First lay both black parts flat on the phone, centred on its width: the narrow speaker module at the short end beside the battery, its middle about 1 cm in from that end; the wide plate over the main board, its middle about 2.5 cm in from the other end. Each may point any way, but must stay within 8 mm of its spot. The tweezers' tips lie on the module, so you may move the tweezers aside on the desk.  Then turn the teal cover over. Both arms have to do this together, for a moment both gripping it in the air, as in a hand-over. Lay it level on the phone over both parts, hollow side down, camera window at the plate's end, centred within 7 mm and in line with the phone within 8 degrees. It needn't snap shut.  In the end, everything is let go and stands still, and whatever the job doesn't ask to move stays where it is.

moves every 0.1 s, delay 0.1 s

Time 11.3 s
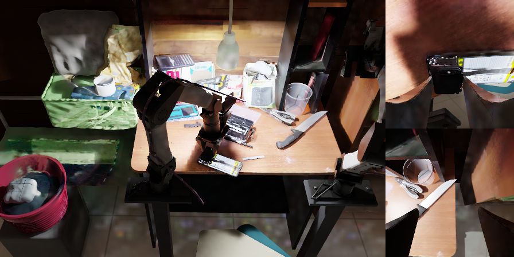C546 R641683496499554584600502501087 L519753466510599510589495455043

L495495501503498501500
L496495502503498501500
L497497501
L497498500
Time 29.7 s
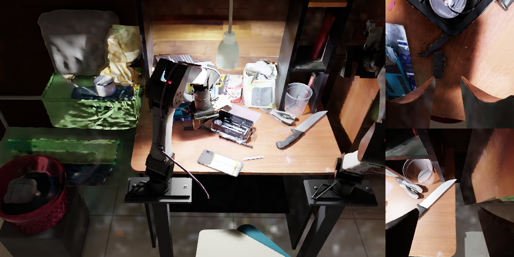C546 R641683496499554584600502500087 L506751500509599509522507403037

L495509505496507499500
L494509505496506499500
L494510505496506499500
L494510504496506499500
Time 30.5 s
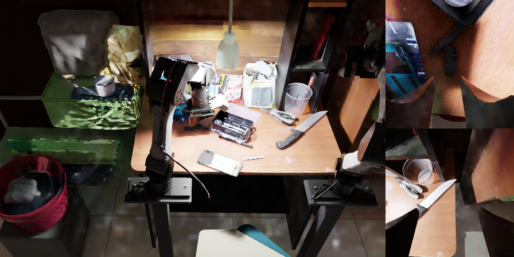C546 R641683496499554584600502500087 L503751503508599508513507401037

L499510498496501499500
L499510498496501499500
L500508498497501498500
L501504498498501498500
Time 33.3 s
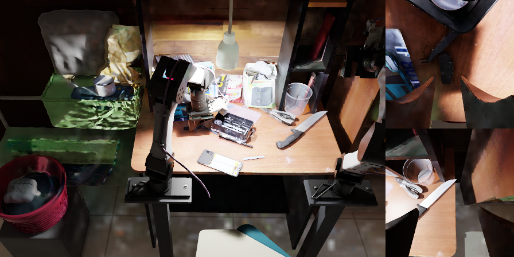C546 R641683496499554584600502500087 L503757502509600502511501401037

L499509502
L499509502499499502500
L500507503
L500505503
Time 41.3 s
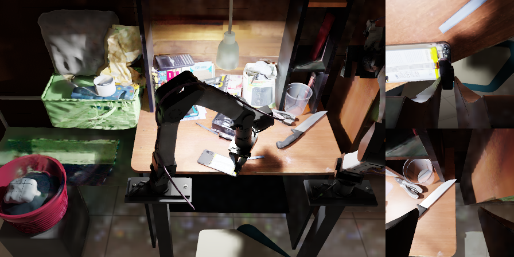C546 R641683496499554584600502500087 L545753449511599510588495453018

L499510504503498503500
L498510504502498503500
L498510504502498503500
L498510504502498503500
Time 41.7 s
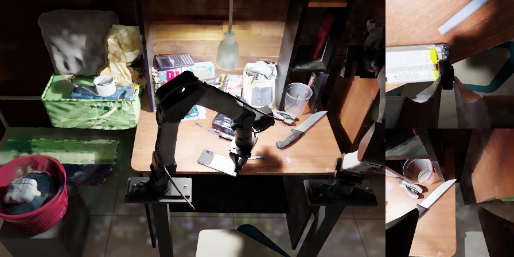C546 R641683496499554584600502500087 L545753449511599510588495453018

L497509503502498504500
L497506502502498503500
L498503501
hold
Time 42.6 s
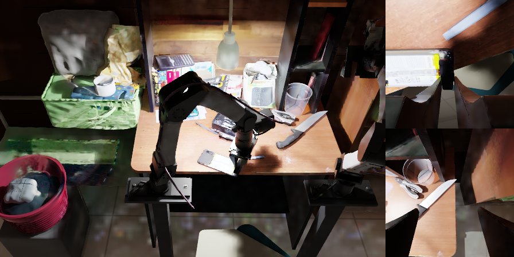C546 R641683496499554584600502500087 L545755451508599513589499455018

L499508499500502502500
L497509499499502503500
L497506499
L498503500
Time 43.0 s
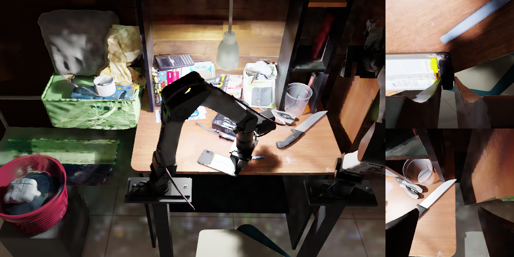C546 R641683496499554584600502500087 L545757450507599513589499455018

L498502500
L498502500
L498501500500502501514
L498501500500502501513
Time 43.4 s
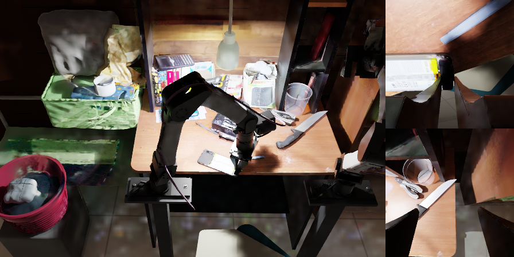C546 R641683496499554584600502500087 L545757450507599512589500455020

L498501500500502501509
L498501500
L498501500
L498501500
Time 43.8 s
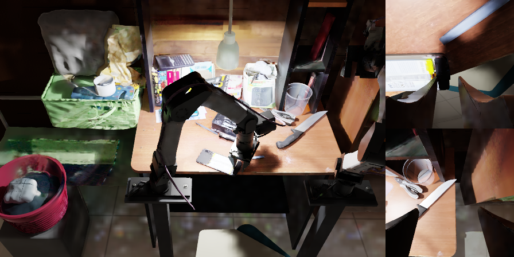C546 R641683496499554584600502500087 L545757450507599512589500454030

L498501500
L498501500
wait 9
L500498500500499499500
L501495500500499498500
L503488501501500496500
L505481501502500493500
L500476509503503492500
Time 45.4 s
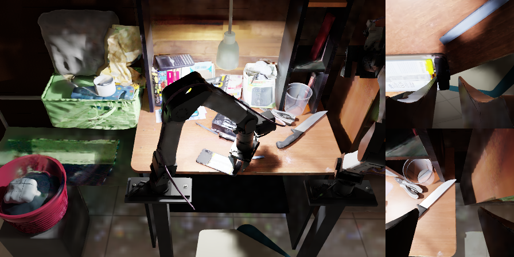C546 R641683496499554584600502500087 L545757450507599513588500453030

L493472516503506491500
L484478525503510494500
L477485530502513496500
L475491529501516498500
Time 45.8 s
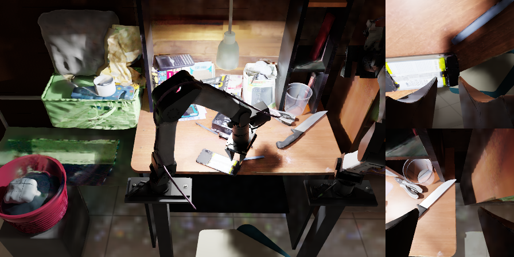C546 R641683496499554584600502500087 L542752456512598516586497449030

L474492529500518498500
L476492530500520497500
L477492531501521497500
L487492519501517496500
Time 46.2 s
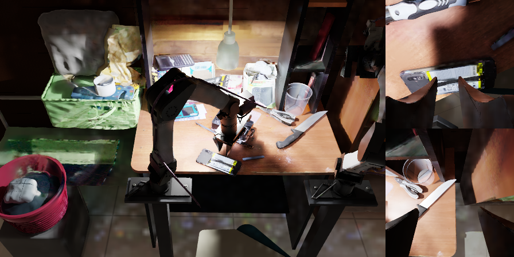C546 R641683496499554584600502500087 L531752467511598514579500438030

L487491519501517496500
L484491524501517496500
L479492531502518496500
L488491522502515496500
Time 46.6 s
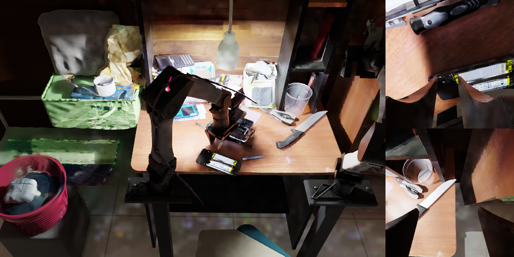C546 R641683496499554584600502500087 L524753475511599512569501428030

L489492522501516496500
L486492526501517496500
L481492534502518496500
L492491527502515496500
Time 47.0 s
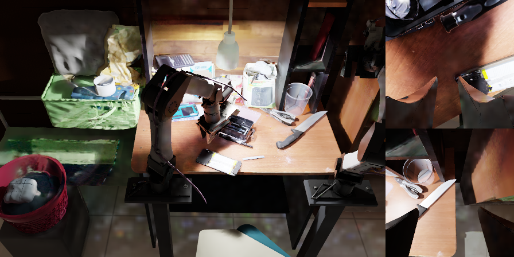C546 R641683496499554584600502500087 L516753482512599511559502419030

L493490529502516496500
L491489533502517495500
L484490540503517495500
L482490541504519496500
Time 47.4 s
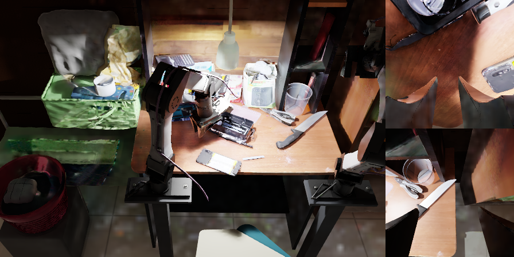C546 R641683496499554584600502500087 L509753490512599508548502412030

L483490541504520496500
L483491542504521496500
L492491531503516495500
L493492529503515495500
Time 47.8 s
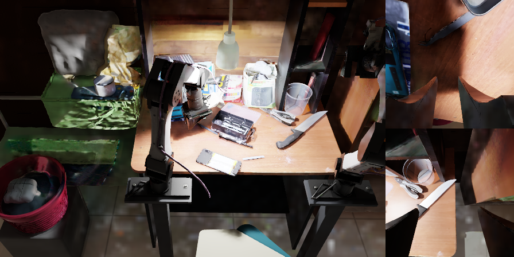C546 R641683496499554584600502500087 L500753501512599507533503406030

L494492528503514495500
L492493530504512495500
L494493527504511495500
L497493523503510495500
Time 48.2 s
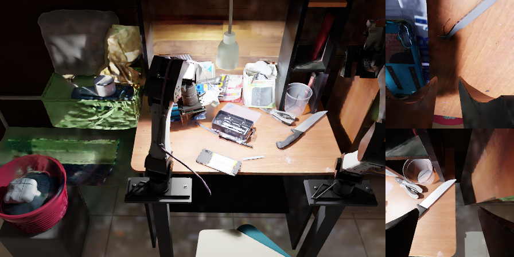C546 R641683496499554584600502500087 L495753507512599505522503402030

L500493520503507495500
L501493518503506495500
L502493517503505495500
L502493517503504495500
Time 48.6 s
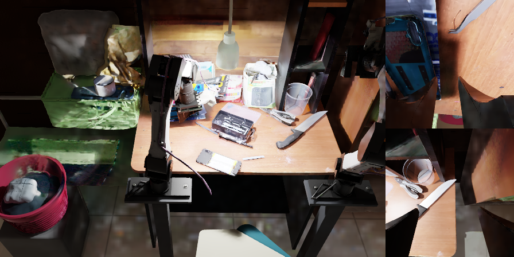C546 R641683496499554584600502500087 L492754511512599504514503401030

L502493516503504494500
L501493516503503494500
L502492515503503495500
L504492513503502495500
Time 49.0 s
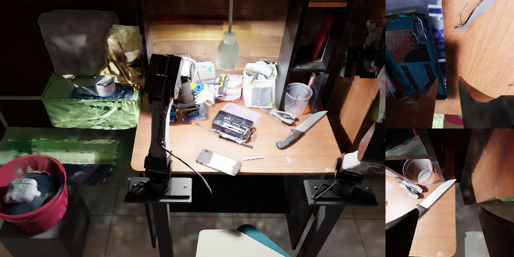C546 R641683496499554584600502500087 L490754513512599504510503401030

L506492511503501495500
L506491510502500495500
L506492510502500495500
L506492511503499495500
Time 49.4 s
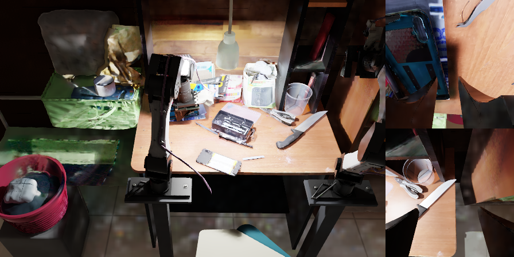C546 R641683496499554584600502500087 L490754514512599504508503400030

L505493508502499495500
L504496504501500497500
L503497503
L502499501
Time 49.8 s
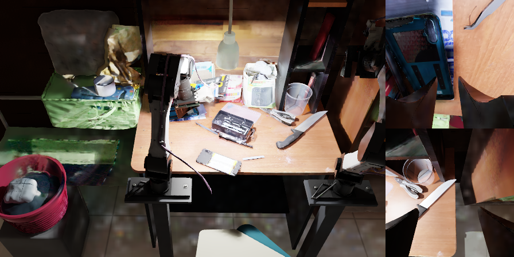C546 R641683496499554584600502500087 L491753516516599506509504401030

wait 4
L500504499
L499507498499500500500
L499509496
L499512496497500500500
L499514495496500500500
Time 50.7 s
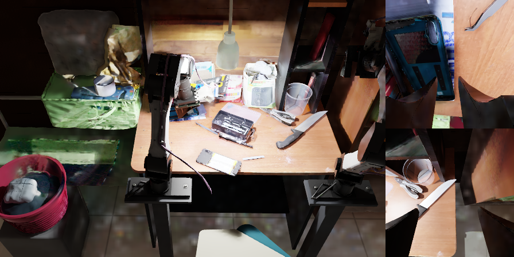C546 R641683496499554584600502500087 L492753516517598506509504401030

L499515495496500501500
L499512496
L499510498
L499508498
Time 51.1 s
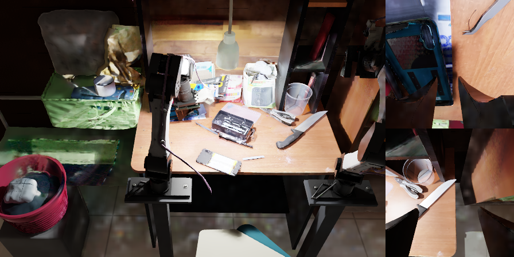C546 R641683496499554584600502500087 L492756516517599503509501400030

L499508496
L499507496
L498506495
L498506495
L498506495
L498506495
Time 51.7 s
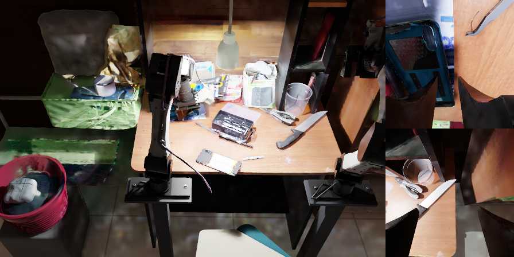C546 R641683496499554584600502500087 L492756516517599504509502400030

L498506494
L498505495
L499503497
hold
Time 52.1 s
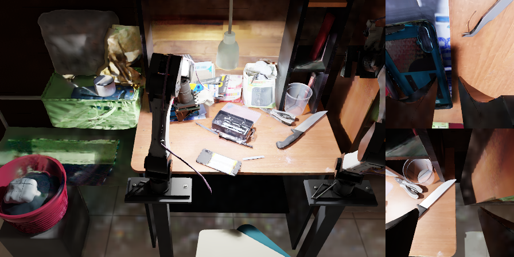C546 R641683496499554584600502500087 L492758515516599502509501400030

hold
hold
L499500500499500500469
L499500500499500500469
L500500500500500500487
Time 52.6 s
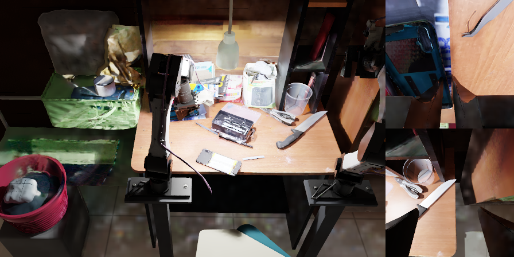C546 R641683496499554584600502500087 L491758515516599502509501400007

hold
hold
hold
hold
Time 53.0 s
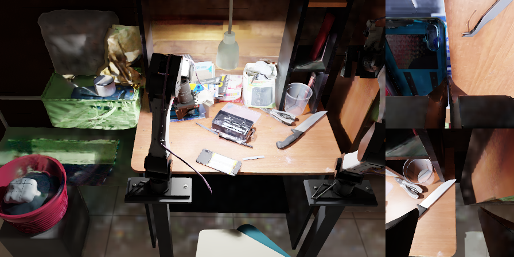C546 R641683496499554584600502501087 L491758515516599502509501400001

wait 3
R495501500500498502500 L500495500
R490503501500496503500 L500491500501500500499
R477506502499491507500 L500482500503500498499
R466510503498486511500 L500473499505499497499
R455514503498482514500 L503468494504498492499
R450517503498481516500 L506465492503496487499
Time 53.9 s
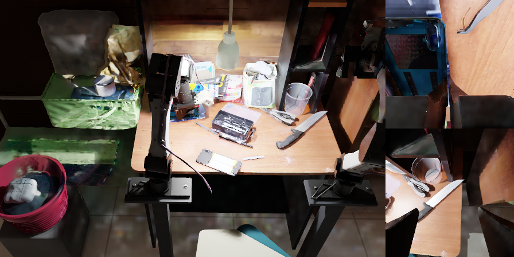C546 R635684497489554584599507508087 L491756514517599501509500400002

R462513502497486512500 L506473493502497488499
R462512500497486513500 L511476490500496485499
R458513500498485514500 L516476485497495481499
R464513499497487512500 L514477487498495483499
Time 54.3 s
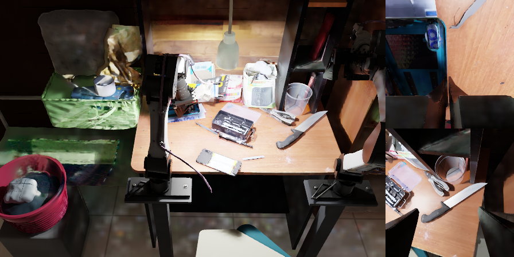C546 R624688499471552580596518523087 L492751510527596500513496401002

R461514497496486512500 L519473489499494481499
R457513499497485513500 L523471487497494480499
R463514498496487512500 L521473489498495483499
R462515496495487512500 L524470491498495481499
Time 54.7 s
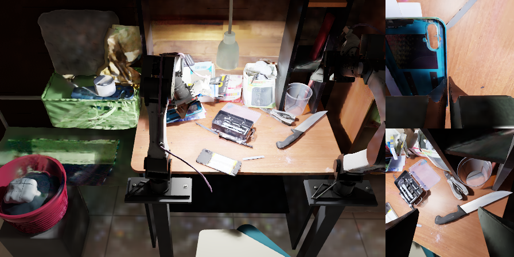C546 R612691499455548575589527536087 L496746506542591495518487402002

R458515496496485513500 L527467490498494479499
R463513495495487511500 L523469493499494482499
R462516494494486512500 L526466492499494480499
R458515495495485513500 L529465489497494479499
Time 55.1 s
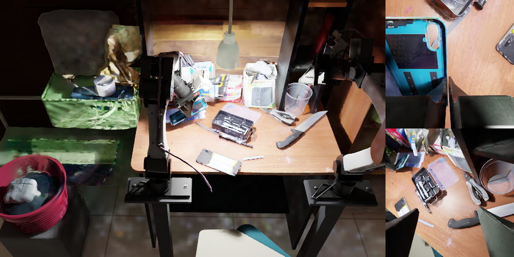C546 R602694500441543568581536547087 L502742502556582493520478405002

R463515493494487511500 L525469491498495481499
R462517492493486512500 L527468490497494480499
R459515494494485513500 L530467488496494478499
R464515492493486510500 L526469490497494481499
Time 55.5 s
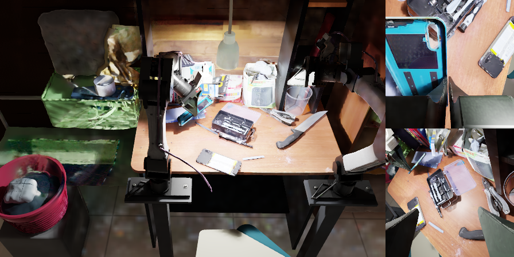C546 R590697501428535560569543557087 L509736500569572492521469407002

R463518490492485510500 L529467490496494480499
R459515492494484512500 L532465489496494478499
R466514491493487510500 L527469490497496481499
R465519489490486510500 L530466487495496480499
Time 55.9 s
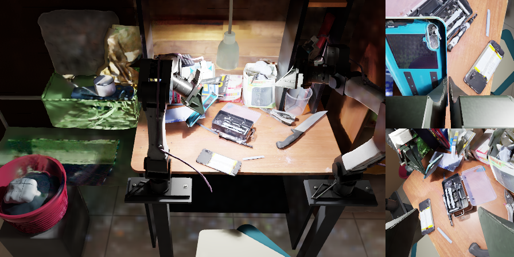C546 R579699501417527549556550566087 L515731498581558494523459411002

R461516491493484511500 L533465487495496478499
R468516490492486509500 L528468486495497481499
R467520488490485509500 L529465483492496479499
R463517490492483511500 L532464483491495477499
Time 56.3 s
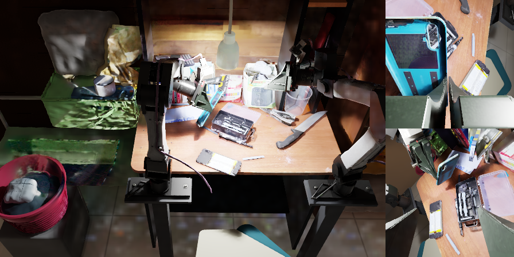C546 R568702502409519537541556572087 L523726497590544497520454414001

R471516489491486508500 L525467481489497482499
R473520487488486507500 L523467474483498482499
R473514490492486508500 L523470479486498482499
R473515490492486507500 L521471476484499484499
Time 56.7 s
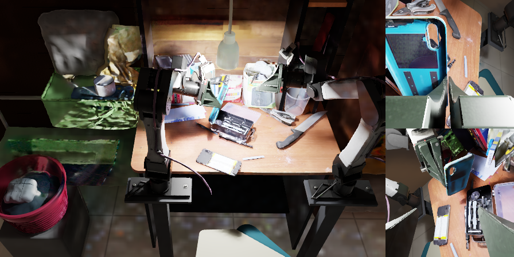C546 R558705502403508525525559577087 L531720497597525503515453413001

R476515491490487505500 L518474473478500486499
R479508493493488505500 L516478477480500488499
R481504495495489505500 L514481478481500490499
R484502496496491505500 L511485481482500492499
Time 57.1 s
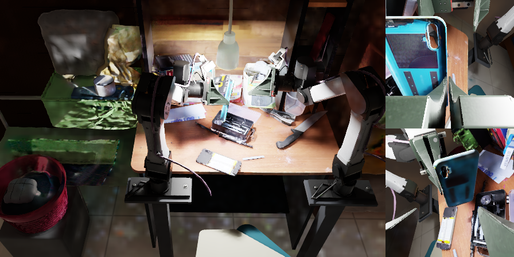C546 R551709501401503513512564576087 L537714493600509504508446416002

R486501496496492504500 L509488486484499494499
R488501496495494502500 L507493491487499496499
R488501497496494502500 L508495494489498496499
R488500498498494503500 L508494495492498496499
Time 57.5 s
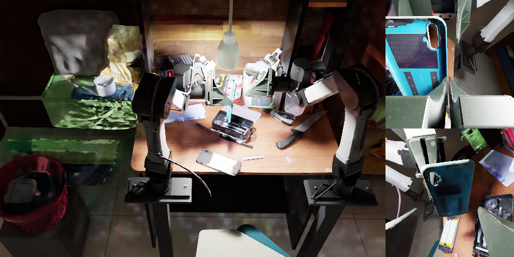C546 R548710501400499508505566575087 L539710489600502503503437422002

R488502498498494503500 L509493495493498495499
R490503497497494502500 L508494497494498496499
R492502497497495501500 L506497498494498498499
R493500497498497500500 L503497499496498499499
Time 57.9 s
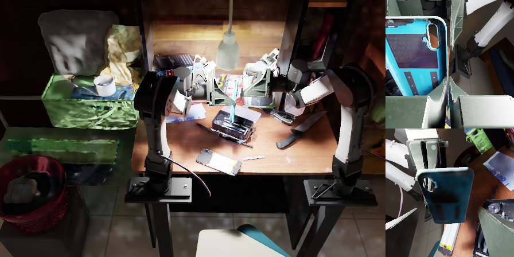C546 R546710501400496504500566575087 L541709488600498503501433425002

R494499497 L503496499
R494499498 L503496499
R495499498 L502496499
R496500499 L502496500
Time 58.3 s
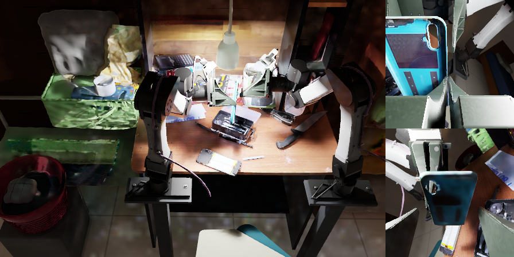C546 R545710501400495503499566575087 L541710488600498504501431428002

R498501500 L501496500
R499502500 L501496499
L500497499
L500497499
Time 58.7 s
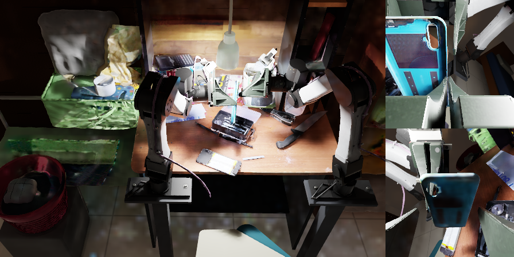C546 R545710501400495502498567574087 L542709488600498505502431428002

L499497499
L500497499
hold
hold
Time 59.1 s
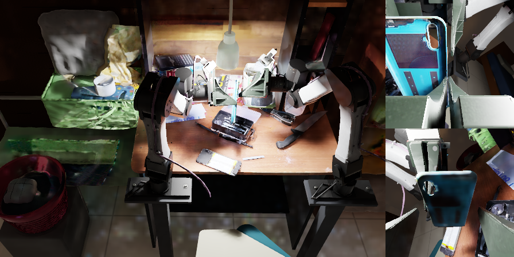C546 R545710501400496502498567574087 L542709488600497505502432427002

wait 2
R497500499
R495500499
R493499499500501501500
R492499501
R492498503501504501500
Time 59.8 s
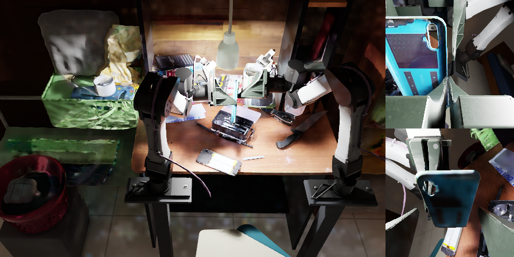C546 R543711499400496500497567574087 L542708488600497505502432427002

R492497505501505501500
R493496506501506501500
R493496506501506501500
R494496506501506501500
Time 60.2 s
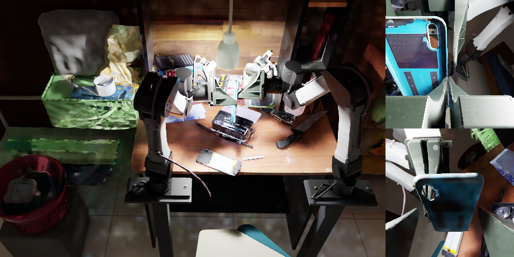C546 R541711498400495501498568574087 L542708488600497505502432427002

R494496506502506501500
R497496506502505501500
R499496506502504501500
R500496506502504501500
